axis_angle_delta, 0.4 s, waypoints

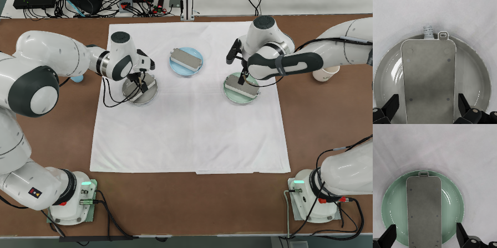R 503 -260 104, 4 -3 -100, 88 -46 5, 88. L 498 270 33, -1 2 -100, -73 -68 0, 89. Camera -95 18 1033, 36 1 -93, -1 -100 -1

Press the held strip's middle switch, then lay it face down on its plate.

right position: -0.6 0.1 0.2; rotation: 0.70 0.71 -0.03 2.6; gripper: 8.9
left position: -0.3 0.0 -0.9; rotation: -0.76 -0.60 0.25 1.1
